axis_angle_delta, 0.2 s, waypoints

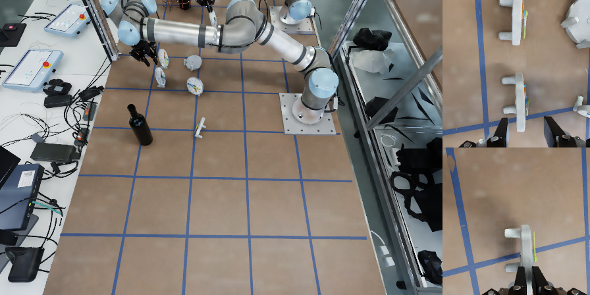R 501 -268 116, -31 4 -95, -94 10 32, 10. L 765 192 131, -31 0 -95, -95 0 31, 40. Camera 449 1126 1008, -3 -48 -88, -100 -2 4

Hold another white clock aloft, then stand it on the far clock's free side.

right position: 0.0 0.0 0.3; gripper: 0.0
left position: 0.0 0.0 0.0; gripper: 4.0
